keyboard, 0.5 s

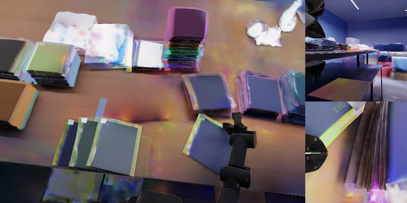R 545 1321 529, -10 81 58, 98 -2 19, 0. L 210 1334 62, 99 0 15, 0 100 0, 45. Camera 1343, 2 88 48, 100 -2 0

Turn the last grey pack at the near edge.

R> a8 f3 s16 q1 j1
